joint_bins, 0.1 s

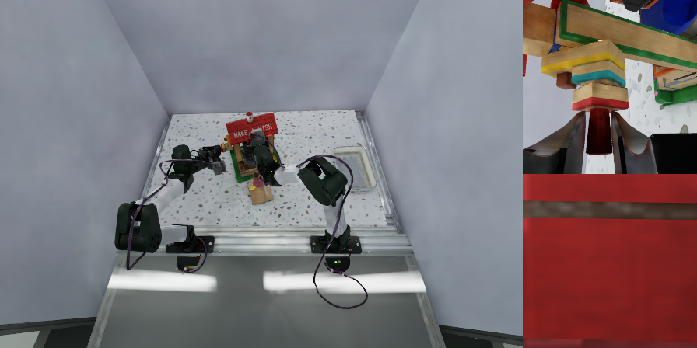R joints 48 112 61 44 30 2, 423 36 145, 95 30 -10, 30 -95 2, 61. L joints -6 70 33 18 41 77, 363 182 187, 65 -73 -22, -46 -14 -88, 17. Camera -208 -47 932, 51 5 -86, 1 -100 -5

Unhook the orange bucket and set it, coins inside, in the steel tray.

128 127 127 128 129 128 60 128 128 128 128 128 128 32
